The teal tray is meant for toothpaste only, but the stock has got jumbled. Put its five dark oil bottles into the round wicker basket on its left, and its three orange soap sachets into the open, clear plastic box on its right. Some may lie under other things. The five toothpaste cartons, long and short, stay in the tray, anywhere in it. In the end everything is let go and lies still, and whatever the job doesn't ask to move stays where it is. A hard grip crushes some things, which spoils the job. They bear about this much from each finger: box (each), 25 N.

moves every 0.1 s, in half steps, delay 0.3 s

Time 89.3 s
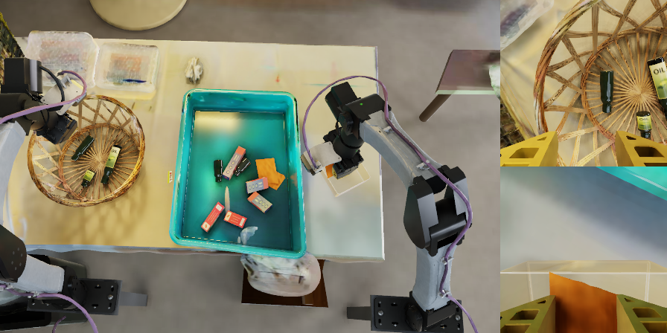C572 R546766335481597484454506588035 L391736352495594532581523446035

R517508507510498500500
R516510503508498500500
R516510501506498499500
R516510499
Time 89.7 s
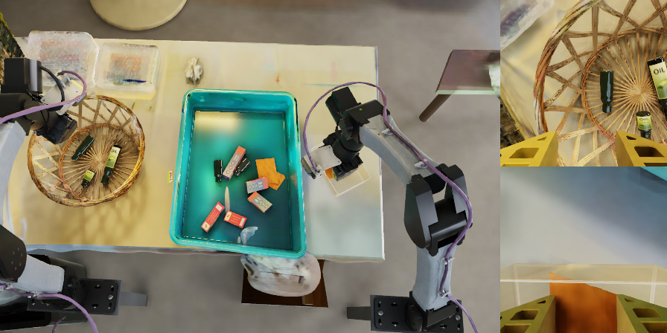C572 R547771336480597486452503588035 L391736352495594532581523446035

R516510499
R517514497
R520516494
R520514494
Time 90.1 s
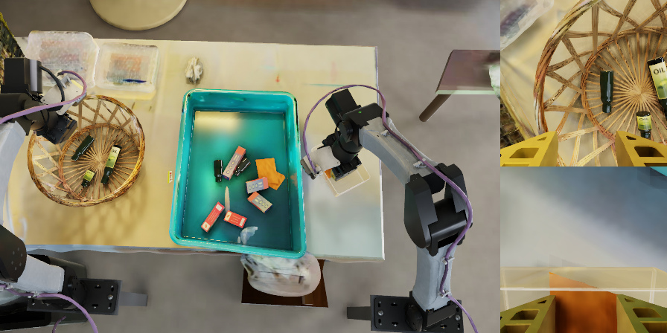C572 R546773337479597488452500588035 L391736352495594532581523446035

R520510494499498496514
R520506494499498496508
R520506494
R520506492
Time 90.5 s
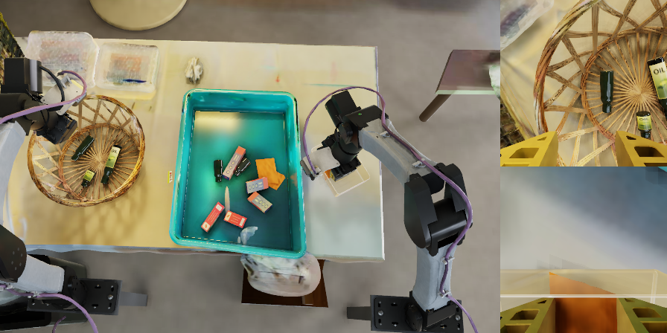C572 R546774337479597489452499588037 L391736352495594532581523446035

R520506494
R518506491
R513504494
R507500495
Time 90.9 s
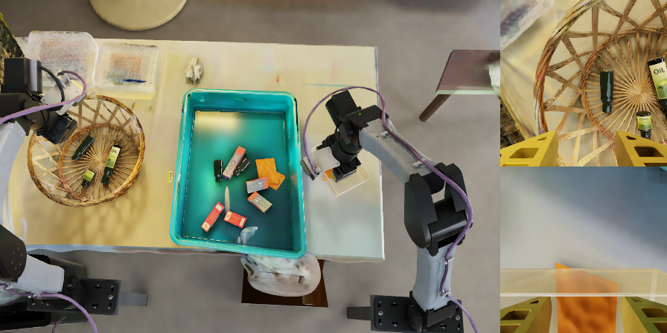C572 R547775337479597489452500588043 L391736352495594532581523446035

hold
R500496500
R500496500
R498496500
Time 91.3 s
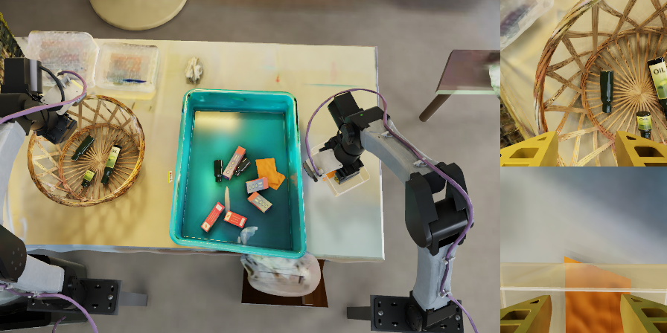C572 R549776336481597488451501587043 L391736352495594532581523446035

R498496500
R500496500
R500496500
R498496500
R498496500
R500496502
R498496500
R498496502
R498496500
R500496502
R500496502
R498496502
R498496500
R500496502
R500496502
R500496500
R498496502
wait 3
R500470500 L525504495498504500500
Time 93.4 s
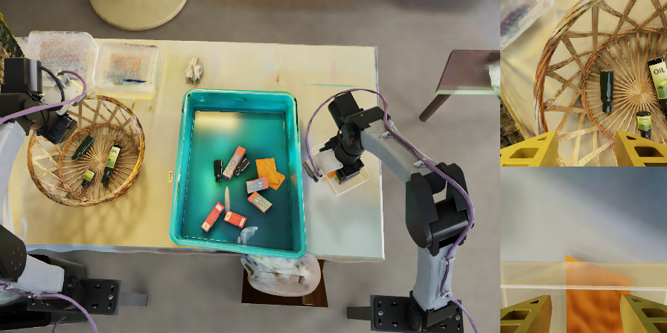C572 R549776336481597488451501587043 L391736352494595532581523446035

R500440500 L551508489498508502500
R500440500 L547508489496508501500
R505424497 L547508487496508501500
R513420486 L539504487495504503500
R520412481492500499500 L546506482493506503500
R517434483492500499500 L536506482493504503500
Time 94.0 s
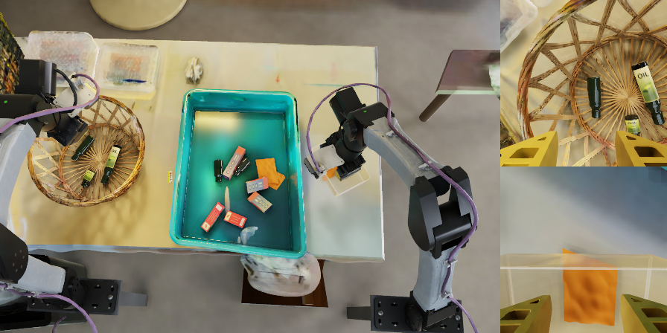C572 R548769337480597491451498587043 L398737351496595531577523441035

R530434479492500499500 L536510480491506502500
R540436471493498497500 L537512476489506504500
R546430470493498497500 L546514474487510506500
R555424468 L563518469485516505500
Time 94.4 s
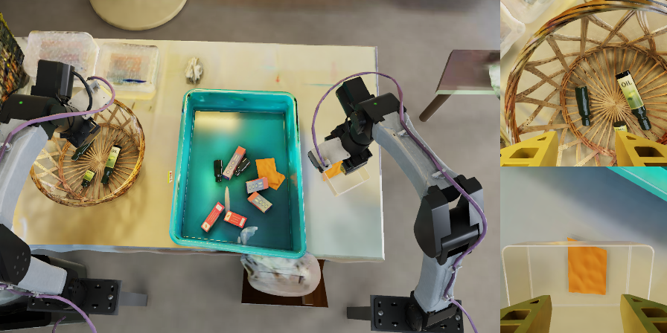C572 R550757337479597492452497587043 L405737351497595532574523437035

R564426465 L569516468484518507500
R549452469494498499500 L547508476487512506500
R529476477492496499500 L549504477487514506500
R511494484492496499500 L553500479489516506500
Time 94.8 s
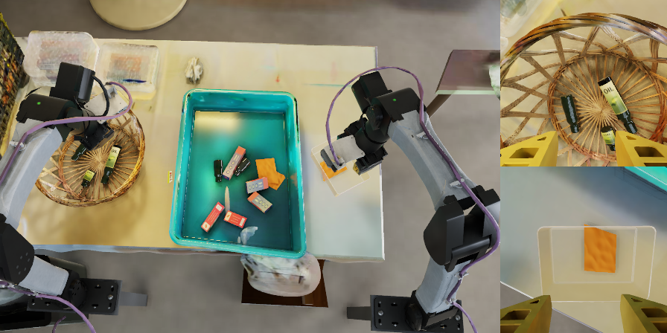C572 R556747334479597491452497588043 L413739349498596529568522430035

R504500489493496497500 L568500476487522506510
R503500493494496497500 L581502473485528505510
R503500493494498499500 L579504472485528505511
R503502496 L577504470485530505506
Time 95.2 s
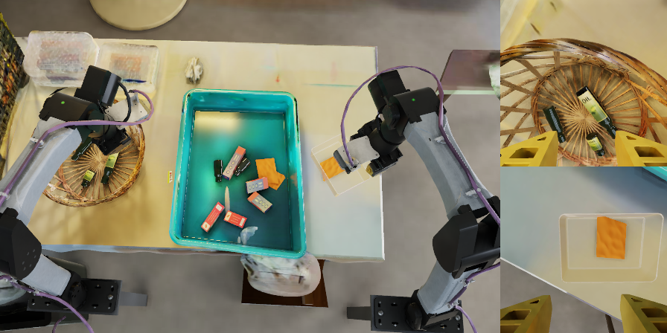C572 R560743332479597491452498588043 L423741346499597524559520422037

R502504498 L575504467483532505508
R502504500 L577504468483534505506
R502506500 L577504468481534505508
R500508500 L578504464481534503506
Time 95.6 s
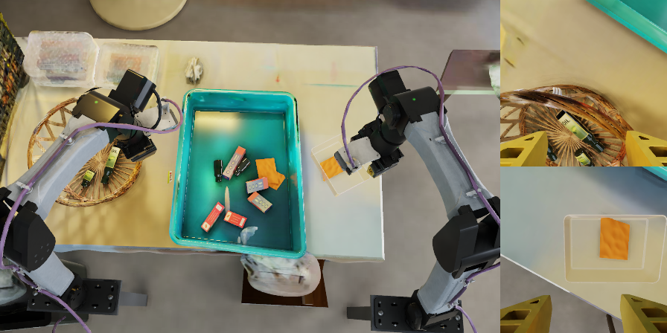C572 R561742331480597490451499587043 L437743344500598519546517413050

R500508502 L578506462481532503509
R500508502 L577506460480532500506
R500508502 L577510460480530500508
R500504500 L577514462480528500506
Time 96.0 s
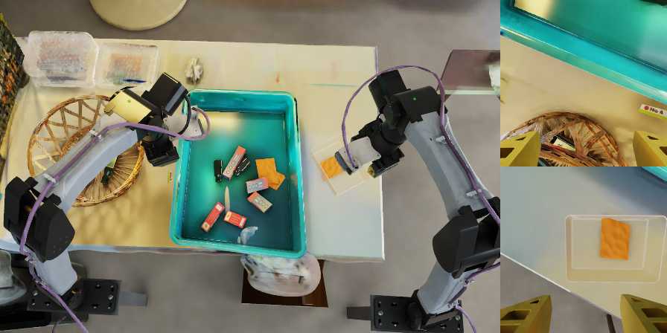C572 R561742331480597489451499587043 L450745341500599514531513406061

L575522461482526501500
L572526463482524501500
L545518468484518501500
L535522474485514501500
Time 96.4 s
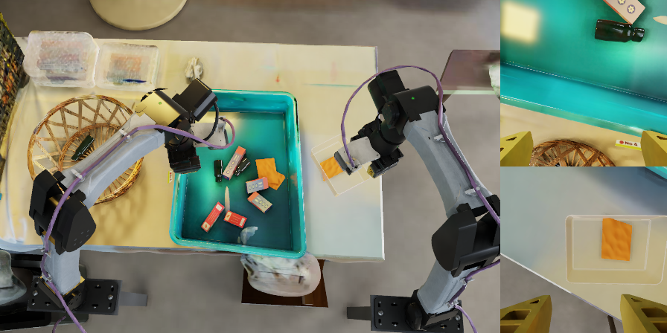C572 R561743331480597488451500587043 L464748339502600509517509402070

L526524479487510502500
L528528483489510502500
L524524480489508502500
L521520484492506499500
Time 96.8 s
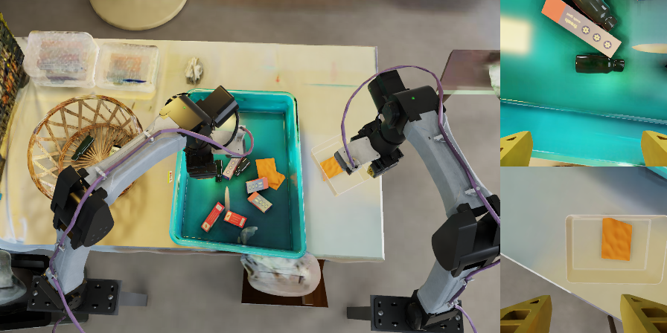C572 R561743331480597488451500587043 L472752337503600505509505400070

L518516491494504497500
L517516495496504497500
L517522495494504497500
L515524495494504497500
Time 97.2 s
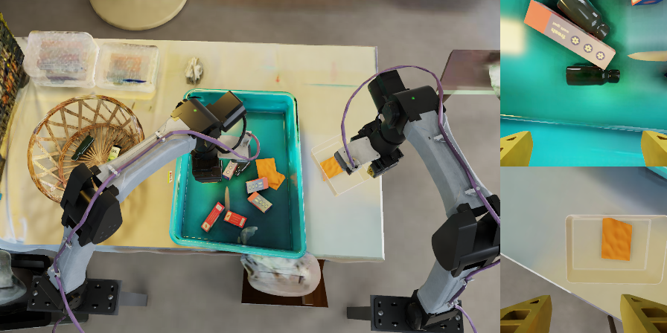C572 R561743331480597488451500587043 L474757335501600502506502400070

L516524493494504497500
L516524493494504497500
L512524490494504499500
L510522488494504499500
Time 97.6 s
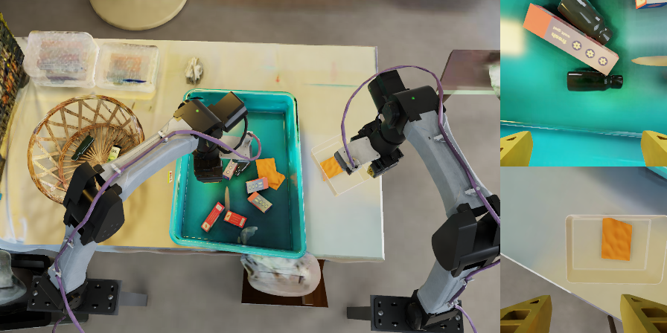C572 R561743331480597488451500587043 L475759336501600503506502400070

L507518485494504501500
L507514485494504501500
L505512485494504501500
L505512487494502501500
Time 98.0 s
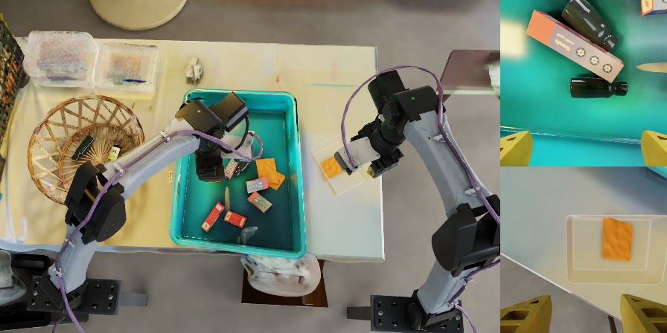C572 R561743331480597488451501587043 L476760337502600503506503400070

L505512487494502501500
L502508490
L501504494
hold
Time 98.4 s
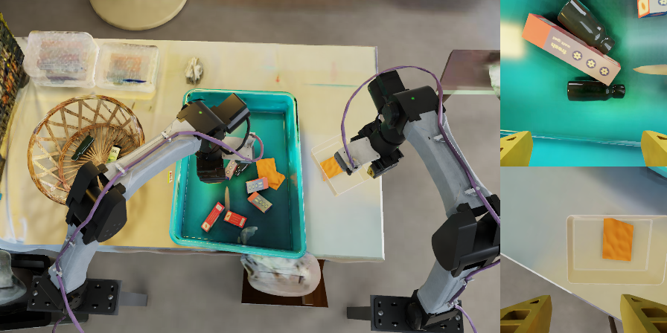C572 R561743331480597488451501587043 L477761336502600502505502400070

hold
hold
L500506498
L500512498
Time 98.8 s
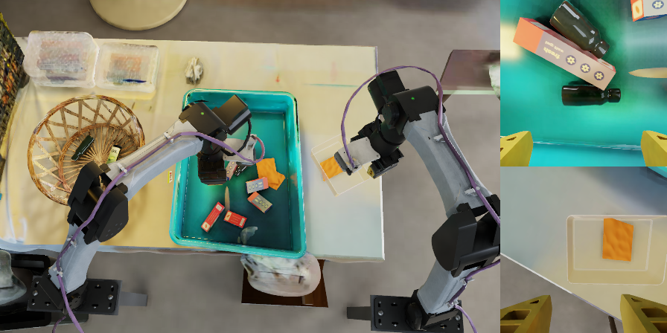C572 R561743331480597488451501587043 L477762335502600501505501400070

L500514498
L503514496
L505516495500502498500
L507514495
L509514498
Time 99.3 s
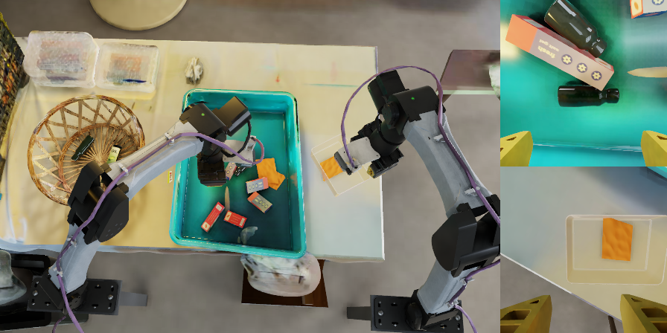C572 R561743331480597488451501587043 L477763335502600500505500400070

L510512502
L508512501
L506514501
L506516501
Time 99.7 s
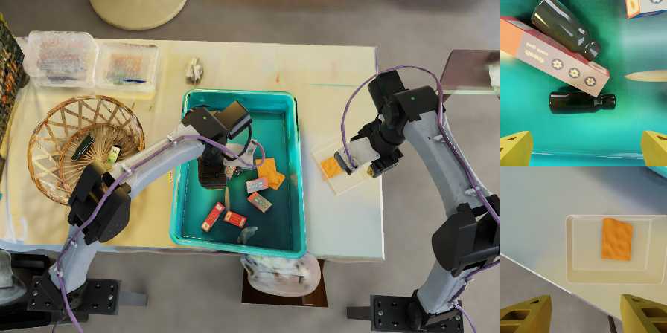C572 R561743331480597488451501587043 L477766333501600499504499400070

L506516501
L506516501
L506518503
L504516503
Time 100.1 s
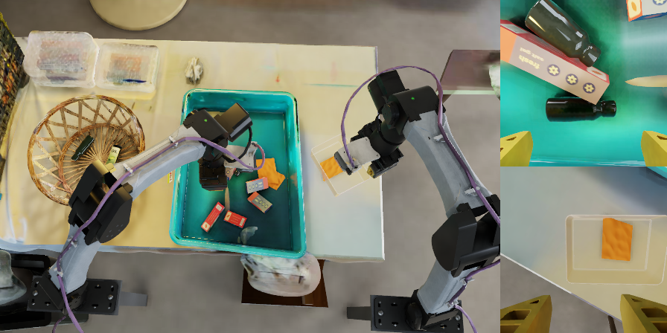C572 R561743331480597488451501587043 L478768333502600500504499400070

L506516503
L504518503
L504516503
L504518501
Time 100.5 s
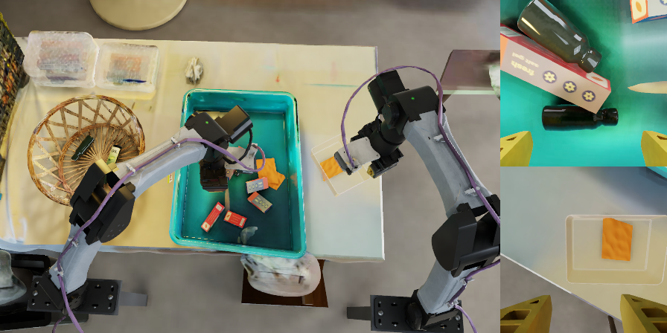C572 R561743331480597488451501587043 L478771333502600500503500400070

L506518503
L506516503
L505516505
L505516507
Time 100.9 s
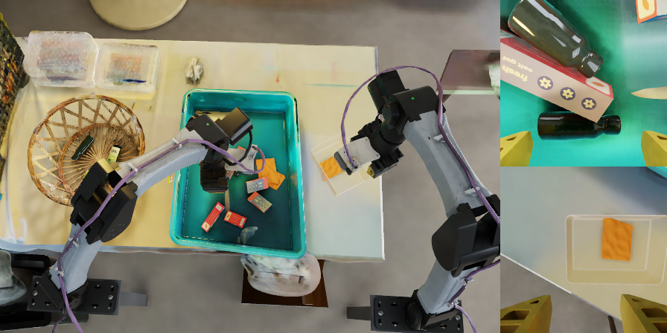C572 R561743331480597488451501587043 L478773333502600500503500400070

L505516507
L503512505
L501506504
L501502504
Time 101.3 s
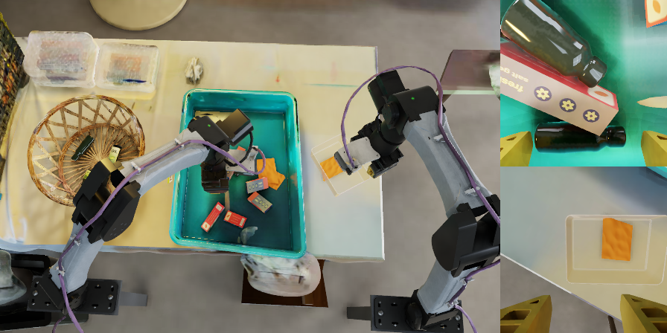C572 R561743331480597488451501587043 L478775333502600500503500400070

L501502504
hold
L502500502502498500495
L500502502500500500495
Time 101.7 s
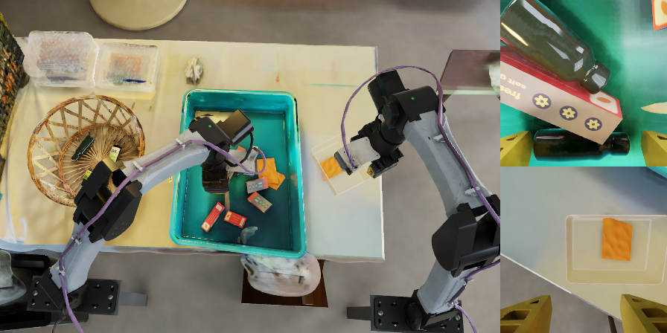C572 R561743331480597488451501587043 L478776333502600500503500400070

L500500502500500500494
L500500502500500500494
L500500502500500500494
L500498502500500500494
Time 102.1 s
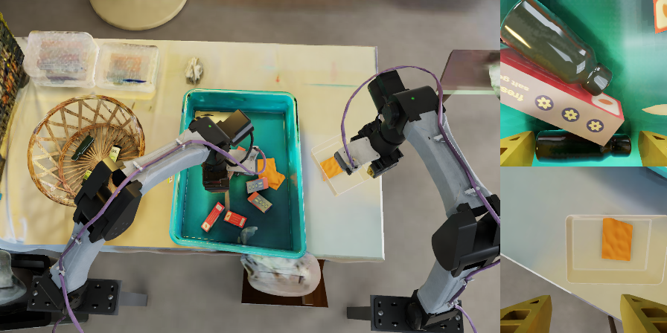C572 R561743331480597488451501587043 L479776334502600500503500400066

L500498502500500500494
L500498502500500500494
L500498502500500500494
L500498500500500500495
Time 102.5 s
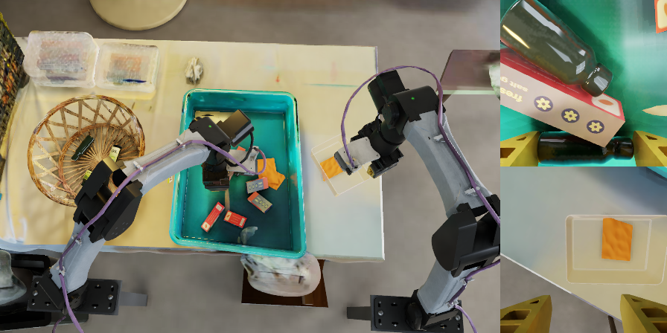C572 R561743331480597488451501587043 L479777334502600500503500400058

L500498500500500500495
L500470500500500500507
L498442500
L482402501
L464370499500504500500
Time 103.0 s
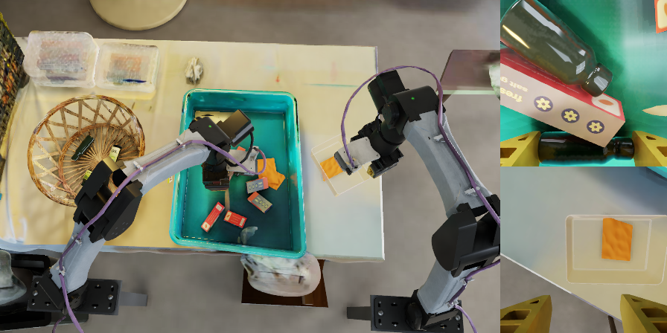C572 R561743331480597488451501587043 L479777334502600500503500400057

L438366496500508502500
L419360499502508498500
L408372501503510496500
L403392496502512498500
